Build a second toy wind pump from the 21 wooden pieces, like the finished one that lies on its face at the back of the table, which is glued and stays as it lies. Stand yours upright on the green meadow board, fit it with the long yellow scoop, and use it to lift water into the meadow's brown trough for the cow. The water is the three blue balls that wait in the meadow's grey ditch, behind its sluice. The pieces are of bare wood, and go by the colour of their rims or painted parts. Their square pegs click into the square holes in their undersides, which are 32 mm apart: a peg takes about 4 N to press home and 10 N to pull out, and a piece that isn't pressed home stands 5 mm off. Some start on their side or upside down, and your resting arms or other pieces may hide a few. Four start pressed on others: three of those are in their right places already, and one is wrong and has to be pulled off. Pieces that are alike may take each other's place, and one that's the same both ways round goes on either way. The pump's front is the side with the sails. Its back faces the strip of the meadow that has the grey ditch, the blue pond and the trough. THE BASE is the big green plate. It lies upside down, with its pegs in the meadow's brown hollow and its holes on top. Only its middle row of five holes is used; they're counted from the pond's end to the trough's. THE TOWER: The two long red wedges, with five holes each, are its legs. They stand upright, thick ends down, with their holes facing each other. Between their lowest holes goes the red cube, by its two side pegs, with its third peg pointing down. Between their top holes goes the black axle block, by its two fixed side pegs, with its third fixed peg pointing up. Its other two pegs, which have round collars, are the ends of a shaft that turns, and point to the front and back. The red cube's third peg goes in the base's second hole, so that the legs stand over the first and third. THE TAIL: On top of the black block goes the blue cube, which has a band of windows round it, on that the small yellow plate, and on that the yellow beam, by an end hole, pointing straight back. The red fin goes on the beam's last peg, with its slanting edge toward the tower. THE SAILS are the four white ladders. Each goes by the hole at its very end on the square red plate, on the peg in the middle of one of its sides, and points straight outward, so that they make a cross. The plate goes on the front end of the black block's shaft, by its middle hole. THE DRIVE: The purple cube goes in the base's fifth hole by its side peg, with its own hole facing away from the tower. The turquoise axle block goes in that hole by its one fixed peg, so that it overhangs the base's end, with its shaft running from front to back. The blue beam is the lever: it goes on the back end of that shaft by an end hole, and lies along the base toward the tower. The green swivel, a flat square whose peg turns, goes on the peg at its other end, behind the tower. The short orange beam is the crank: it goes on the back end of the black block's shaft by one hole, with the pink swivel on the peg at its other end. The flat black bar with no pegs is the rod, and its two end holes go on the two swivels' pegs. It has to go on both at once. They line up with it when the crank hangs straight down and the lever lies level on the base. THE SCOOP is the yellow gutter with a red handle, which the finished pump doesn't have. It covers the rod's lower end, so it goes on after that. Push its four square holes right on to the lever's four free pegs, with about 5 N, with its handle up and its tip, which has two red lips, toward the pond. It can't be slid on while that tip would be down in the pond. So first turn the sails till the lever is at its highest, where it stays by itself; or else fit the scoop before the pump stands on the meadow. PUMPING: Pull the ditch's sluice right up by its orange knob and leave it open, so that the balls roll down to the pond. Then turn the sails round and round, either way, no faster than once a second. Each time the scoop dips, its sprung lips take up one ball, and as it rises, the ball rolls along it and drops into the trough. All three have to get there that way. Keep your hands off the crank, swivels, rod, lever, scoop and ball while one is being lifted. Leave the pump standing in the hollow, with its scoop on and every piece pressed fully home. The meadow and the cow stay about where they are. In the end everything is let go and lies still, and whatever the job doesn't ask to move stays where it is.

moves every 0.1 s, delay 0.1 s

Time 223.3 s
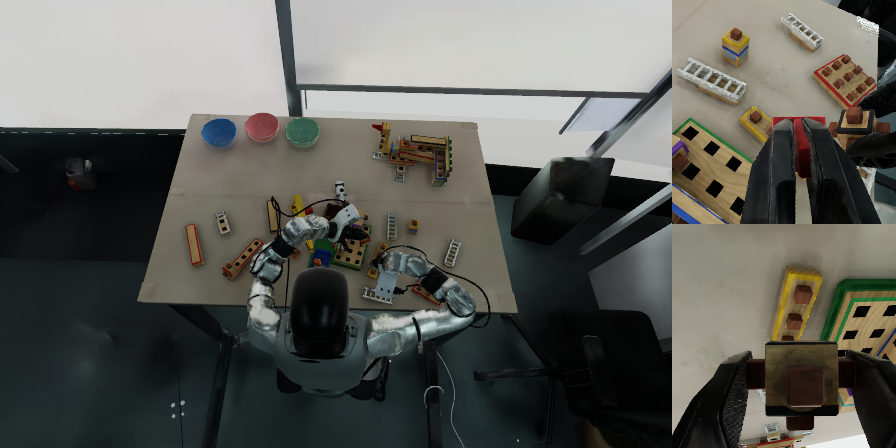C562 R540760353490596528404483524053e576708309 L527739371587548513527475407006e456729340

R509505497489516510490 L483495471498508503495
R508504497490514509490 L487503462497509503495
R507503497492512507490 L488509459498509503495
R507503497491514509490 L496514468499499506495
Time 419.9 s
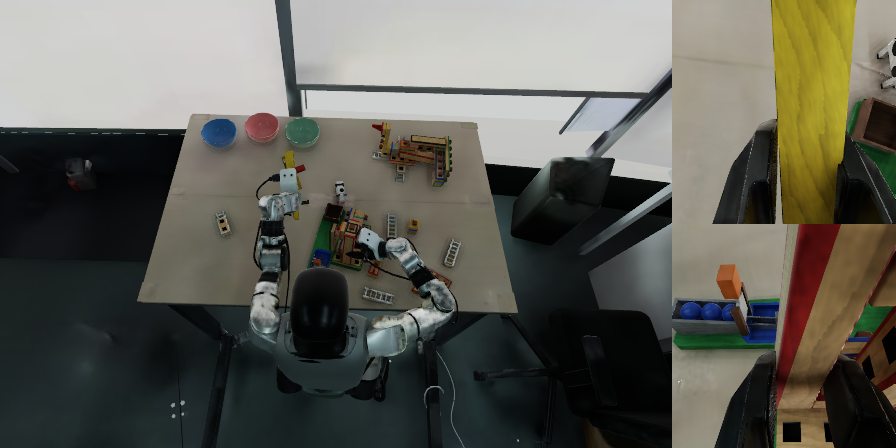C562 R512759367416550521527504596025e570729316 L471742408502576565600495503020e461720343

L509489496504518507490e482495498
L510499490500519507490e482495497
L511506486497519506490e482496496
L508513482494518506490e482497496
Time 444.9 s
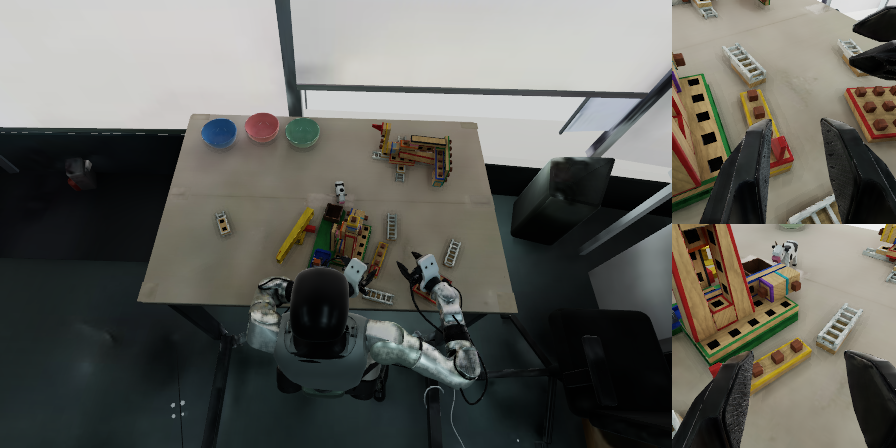C562 R555749358449530580584500554051e576722277 L533750351560535572579489439028e463748329

R501504497 L502512509495481512500
R501504497 L502512509495482512500
R500503498 L502513509497487508500
R500502499 L502512509500492505500
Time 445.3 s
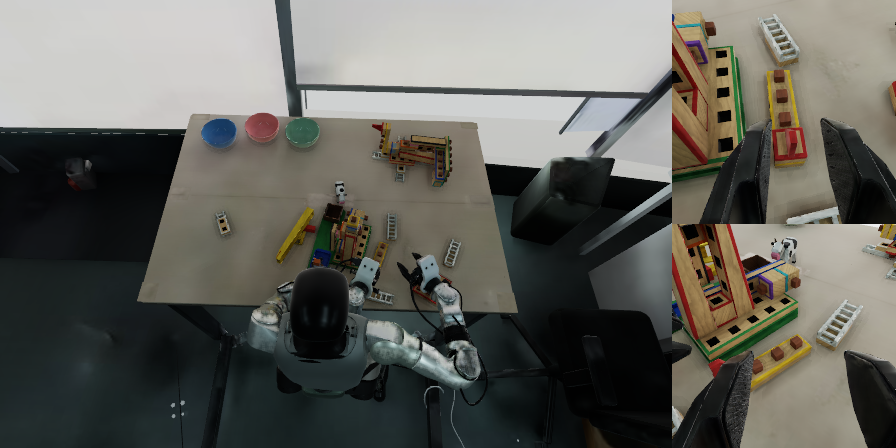C562 R555750358449531580585500553052e576722276 L535756354538549579591497458028e474749326

L501509509502496503500
L506505503501499501500e508505490
L507503500501500500500e509505489
L506501501501500500500
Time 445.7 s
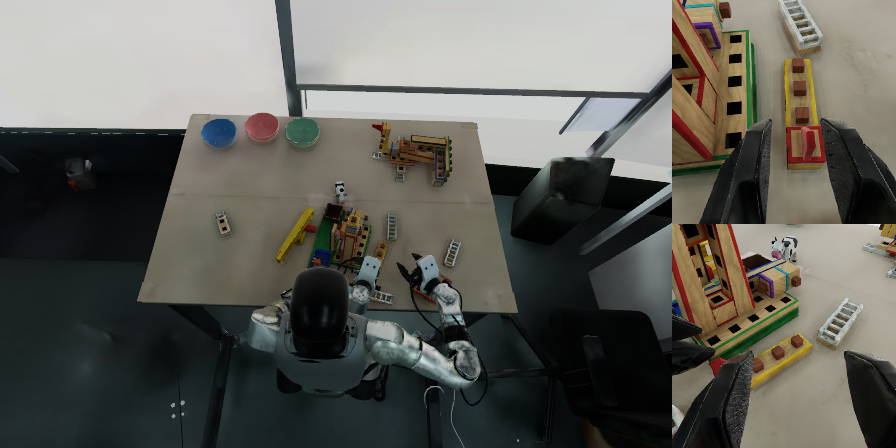C562 R555750358449531580585500553052e576722276 L534761357531551580593501464028e476751323

L506500502502500500500
L508501500502500500500
Re499502499 L507499498e504498501
L507498497
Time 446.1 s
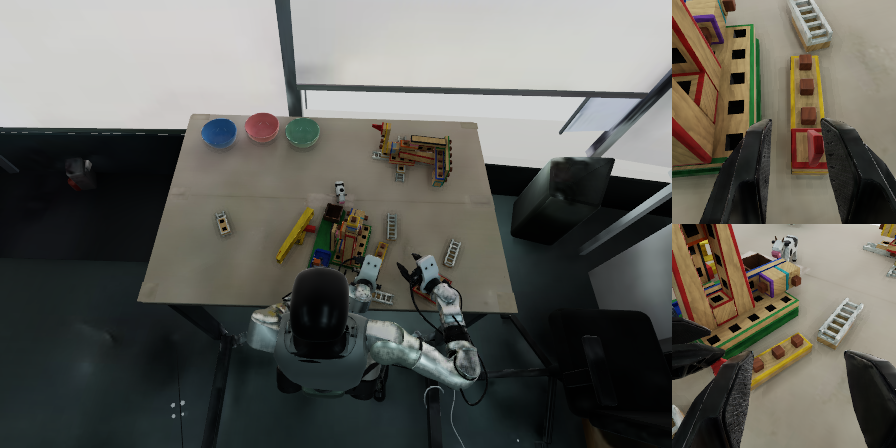C562 R555751358449531580585500553051e576722276 L533763359527551582594503467028e477752321

L508496496501503499500
R500498500 L508496495501503499500
L507495495501503498500
L508494495501503498500
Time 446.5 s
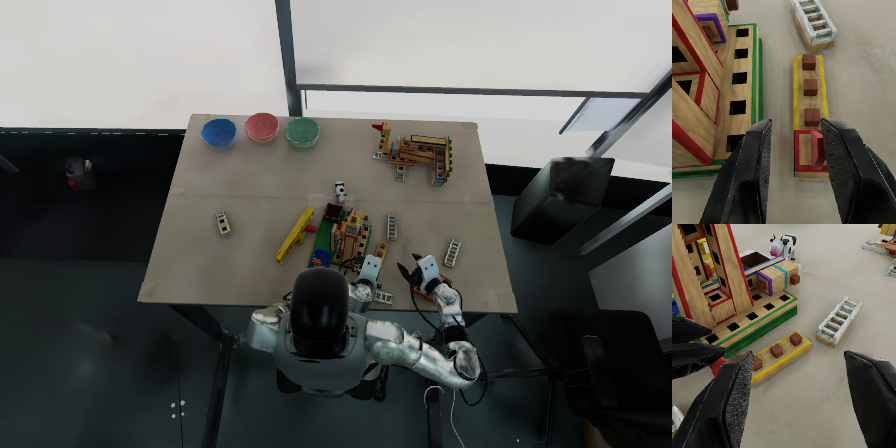C562 R555750358450531581585500553052e576722276 L533764359526550582595503467028e477752321

L508494495501503498500
L507494495501503498500
L506495495
L504496496
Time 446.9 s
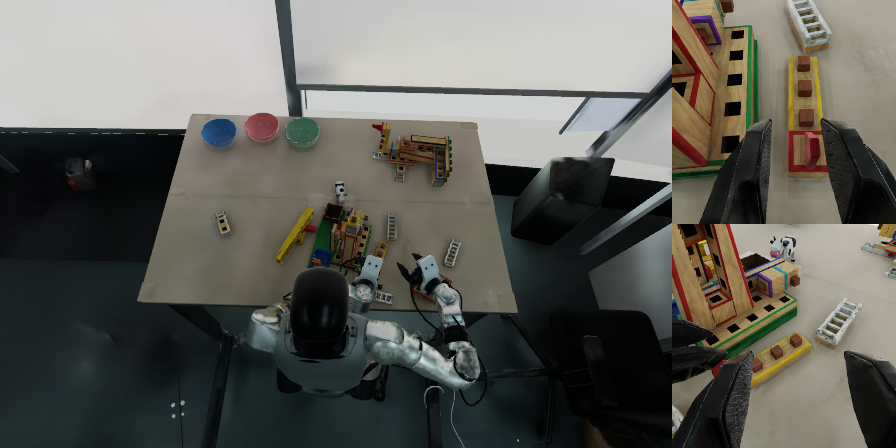C562 R555750358450531581585500553052e576723276 L535763358529550582594502466028e478751321

L502498498
L501498499
hold
hold
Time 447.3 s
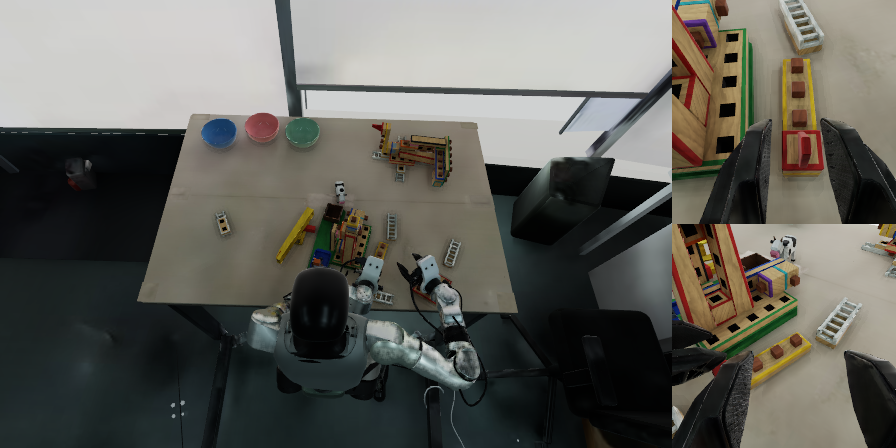C562 R555750358450531581585500553052e576723276 L535762358530549582594502465028e478751321

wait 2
L504510504
Re500501500 L504510504e500500500
L505517508499500499500
L504518510
Re500500501 L502514509e500500501
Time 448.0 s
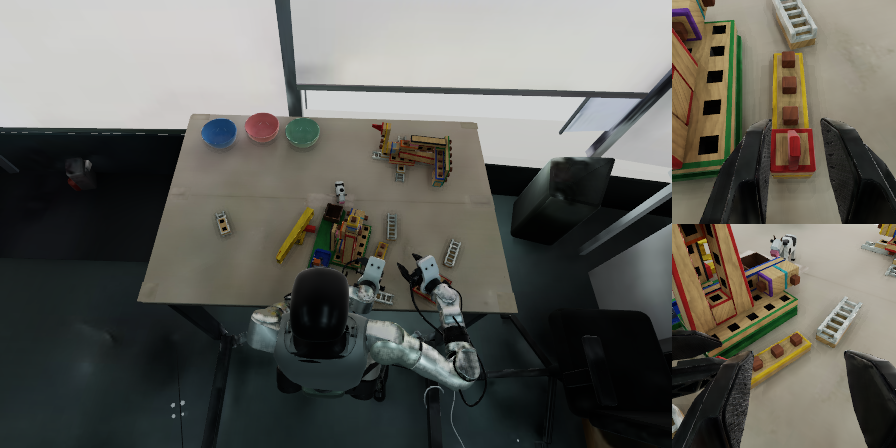C562 R555751358450532581585500553052e576723276 L538767359532550580593499463028e478751321

L500513509
L501511508
L500512509
L500507506
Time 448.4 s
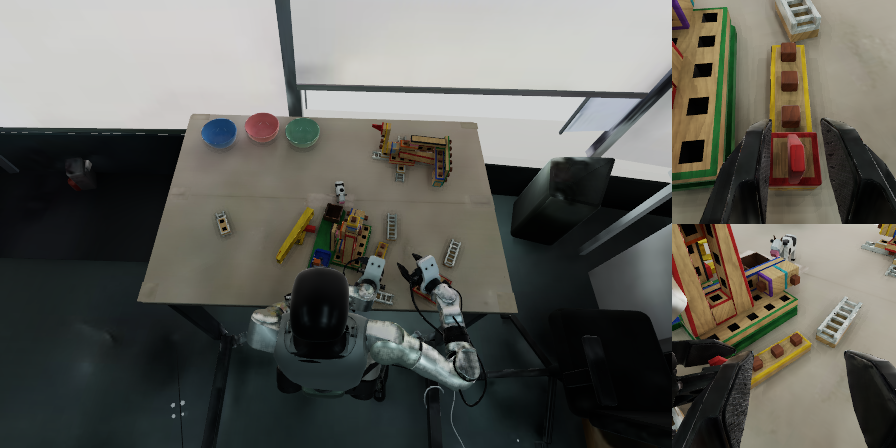C562 R555751358450532581585500553052e576723276 L538771361531551580593499464028e478751321

L500503504
L500500502501499500472
L499500502501499501472
L499500502501500501486
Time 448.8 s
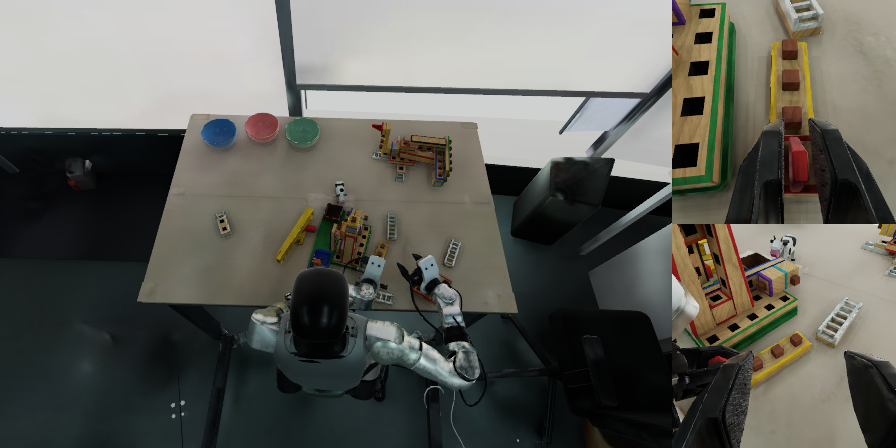C562 R555751358450532581585500553052e576723276 L539772362531551580593499464005e478751321

L499500502501500501495
L499500502501500500495
L499500501501500500495
L499494501
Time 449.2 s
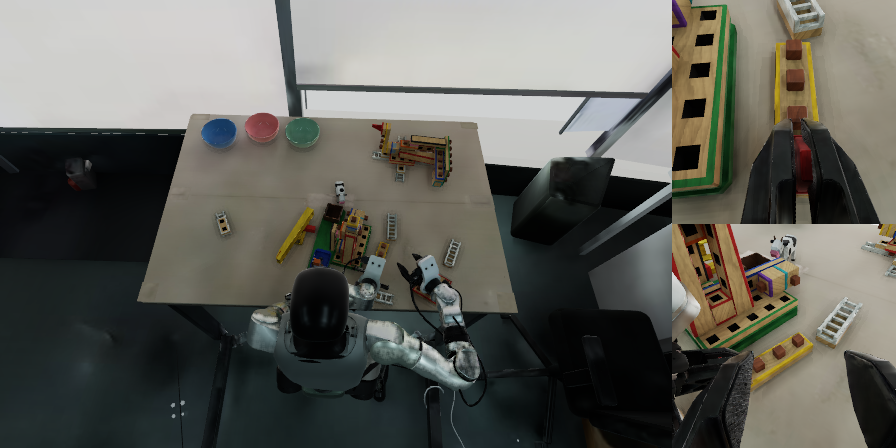C562 R555750358450532581585500553052e576723276 L539772362531550581593500464005e479751322

L499489500
L500481500
L500476499
L501483499
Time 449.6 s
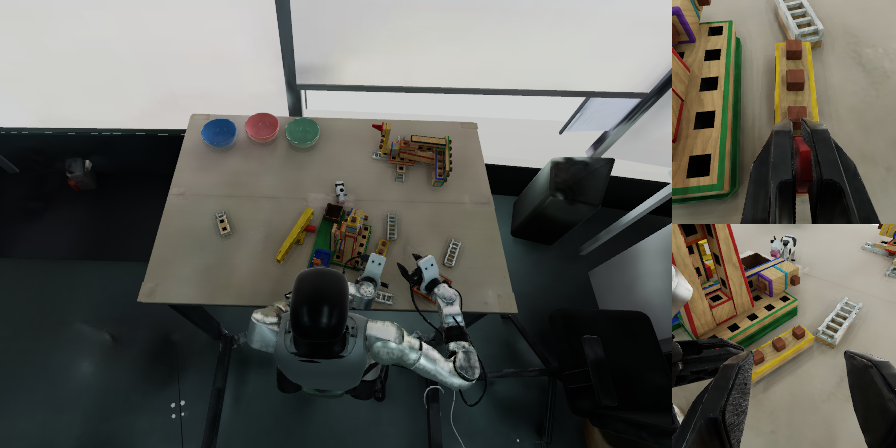C562 R555750358450531581585500553052e576723276 L538766363530549582593501464005e479750323

L502492498
L501498499
L501499499
L501499499
